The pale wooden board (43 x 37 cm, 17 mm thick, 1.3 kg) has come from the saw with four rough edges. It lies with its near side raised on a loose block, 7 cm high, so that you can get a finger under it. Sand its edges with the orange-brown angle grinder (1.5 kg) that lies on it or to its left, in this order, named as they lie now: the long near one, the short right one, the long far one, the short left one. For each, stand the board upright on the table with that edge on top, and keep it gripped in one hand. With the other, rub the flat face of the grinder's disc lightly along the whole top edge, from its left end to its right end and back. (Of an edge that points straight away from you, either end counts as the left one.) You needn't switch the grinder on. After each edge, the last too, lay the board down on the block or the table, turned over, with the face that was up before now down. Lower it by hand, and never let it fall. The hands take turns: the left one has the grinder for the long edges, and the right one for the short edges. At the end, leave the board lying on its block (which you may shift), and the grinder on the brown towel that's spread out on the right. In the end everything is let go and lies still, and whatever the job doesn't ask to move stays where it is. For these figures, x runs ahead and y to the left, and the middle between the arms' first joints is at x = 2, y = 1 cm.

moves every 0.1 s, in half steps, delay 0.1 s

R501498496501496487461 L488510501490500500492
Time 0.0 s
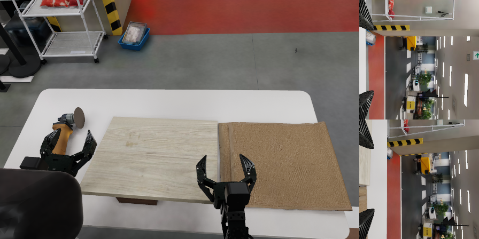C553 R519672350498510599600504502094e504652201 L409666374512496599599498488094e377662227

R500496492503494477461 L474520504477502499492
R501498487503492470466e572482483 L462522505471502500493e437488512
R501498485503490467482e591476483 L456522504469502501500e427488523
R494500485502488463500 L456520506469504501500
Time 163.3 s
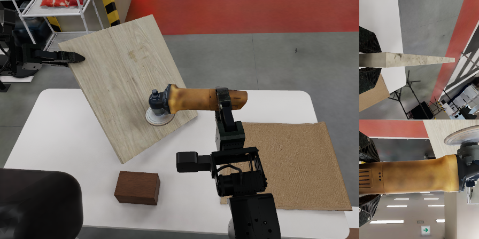C553 R517635371491502600500400502048e549648225 L415641416579548539561432460017e356613317

R550530484500512500490 L476510477492480492490
R550532484502512500490 L477510472494478491490e468558448
R555532481504514499490 L479514462492474492490e459568429
R547532483500512498490 L477516464492478494490
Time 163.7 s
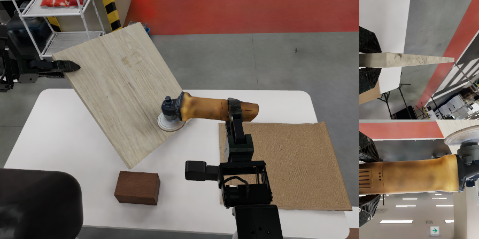C553 R525643367499502600502400502048e547647219 L411645409574547547563426476017e352626308

R549530482500510498490 L478518460494478491490
R555530481504512499490 L480520449492474492490
R550528484502512498490 L482518457494478491490
R546532485500512498490 L486518456496480493490
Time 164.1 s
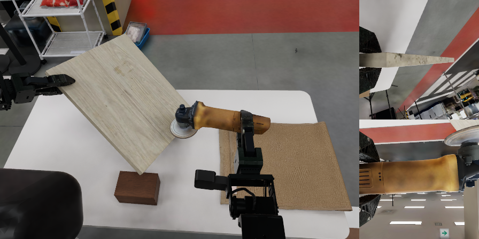C553 R534652363506503600503400503048e545646214 L407650399569546556560421491017e348640293

R549528482504512499490 L487522445494476491490
R549528482502510498490 L488520449494478491490
R549530482500510498490 L490520447495478489490e508542410
R547528483502510500490 L490524441495476489490e518542399
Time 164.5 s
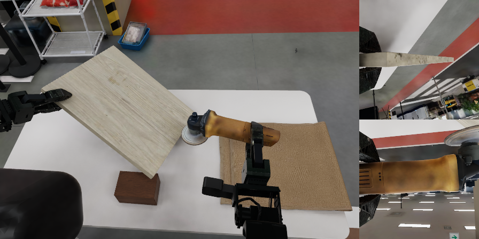C553 R541659360512504599504400504048e543646211 L405655390564545562556417503018e348650278

R548528485502512498490 L493524442495478489490
R548528485502512498490 L495524444495480489490
R547526483503510497490 L497526441495478489490
R549530482502510498490 L498530437495478489490
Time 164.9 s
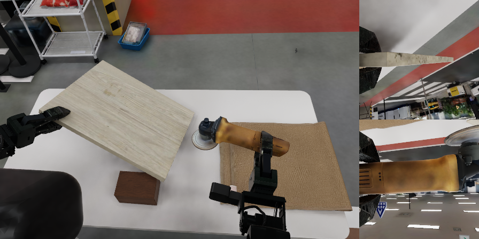C553 R549668356520505598505400504048e541646209 L404662377556543571547413516018e355659256

R549530482502510498490 L498534439497478486490
R547528483502510498490 L499538443499480486490
R547528483502510498490 L499538443499480486490e530486397
R535514490502508498490 L498520464498488490490e494478431
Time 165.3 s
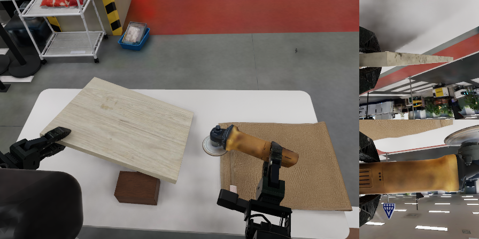C553 R557676352526506596506400504048e539646208 L405671365549540577535409524018e367662236

R535512490502508498490 L500526465498490490490
R540516489502508500490 L505538460501488487490
R548526485502510498490 L505550452500486482490e515468423
R535508492503506495490 L503530469499492488490e481468451
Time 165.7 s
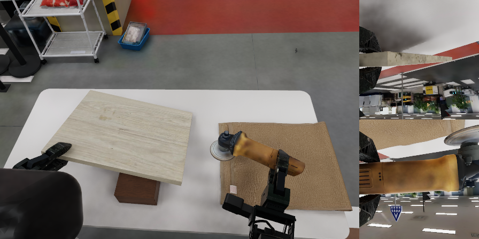C553 R564683349531507595508400505048e538647207 L405679357545536582525407527018e371658222

R534508494503506497490 L500534475502494489490
R541514491503508497490 L500548473505494487490
R548522487502510498490 L499558469502492483490e484476473
R537512491502508498490 L500536482502494489490e464476486
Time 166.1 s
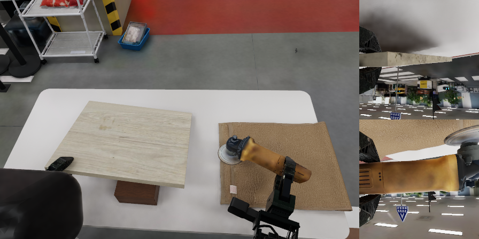C553 R569689346536508593509400505048e536648208 L404688351544530584515405527018e370653214

R530502495503506497490 L500530490502498491490
R530500497503504497490 L497532495504500491490
R530504495503504497490 L495530495505500493490
R526498496503504495490 L498522498503500495490e476496510
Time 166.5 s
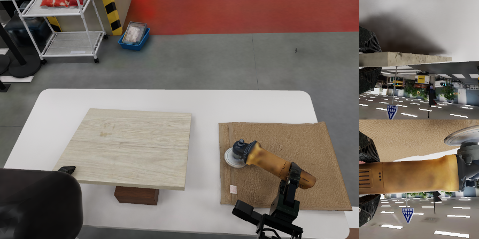C553 R574694344539508592510401505048e536649209 L403696348544526586508404525018e366651213

R522494499503504495490 L500516500503500495490e472494511
R521492501 L500512500
R520492499 L500510500502500498490
R518492500503502497490 L500510500503500497490
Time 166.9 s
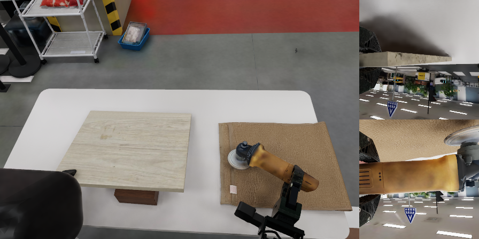C553 R576696343541508591509401505048e535650210 L403700348545523586505403524018e362650214

R518492500 L500510500
R521492501503504497490 L498510500501500496490e486498509
R517488502 L498510500e483496508
R513484503 L500508500
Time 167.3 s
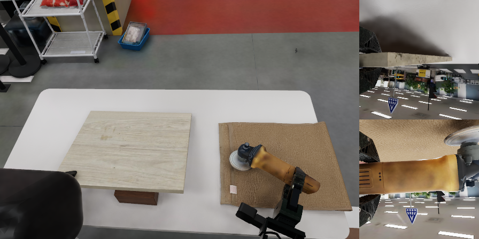C553 R577698343542509590510401505048e535650210 L403701347546520586502402522017e361650215

R511484504 L500506502
R511484504 L500506500
R511484504 L500506500
R509486502 L500504500
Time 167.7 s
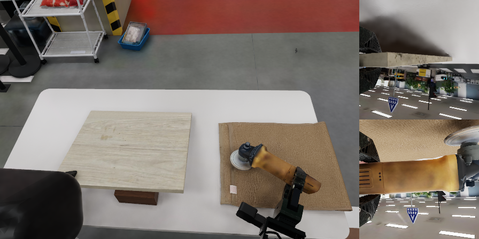C553 R578697343543508590510401504048e535650210 L403702347546520587502402522017e360650216

R507492503 L500504500
R502496502 L500506500
L500506500
L500504500
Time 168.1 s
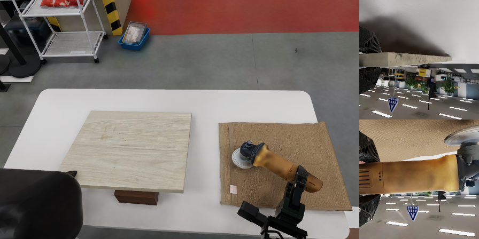C553 R579696343543507590509400503048e536650210 L403702347546520587502402522017e360650216

L500504500
R502520502496496501490 L500506500500498500534
R503538503492492502490 L500506500500498500534
R507546505486492509490 L498504500498498500529
R506544507481492517490 L497498503500498500512
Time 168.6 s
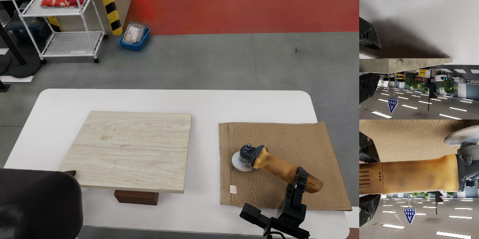C553 R580700343540511591510401507048e538649211 L403703347546521586503403522043e360650216

R509524510482496519490 L469496509
R514510509480500519490 L440498516
R509506504483502514490 L444502515
R507506503486500511490 L444498515
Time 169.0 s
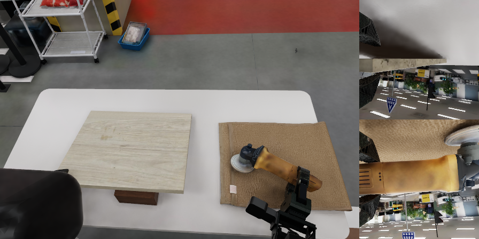C553 R581705346535528589523405521048e542647212 L396703349545521587502403522050e357649218

R505510505485500514490 L436496515
R505510505483500516490 L424494519
R503508503488500511490 L452496513
R503506505488500509490 L461476501
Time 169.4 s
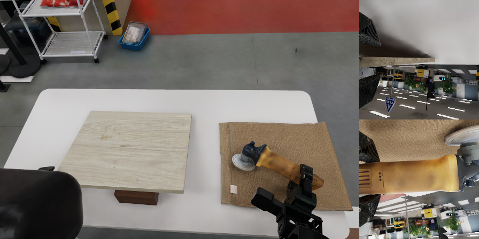C553 R583706347532540586531410530048e545646214 L384702351545521587502403522050e351647221

R505510505483500514490 L459454491
R508510506483500516490 L450446487
R505508503490500509490 L469468491
R503506505490498509490 L475466489
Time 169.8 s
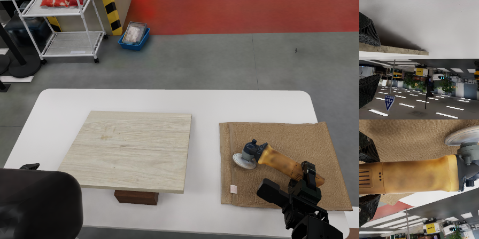C553 R584707348528550582539416538048e549644216 L376694350545520587502402522050e346642219

R503512505483498514490 L474450483
R508512506483500514490 L467442481
R507510503488500509490 L478462486
R507512505483500514490 L490486494
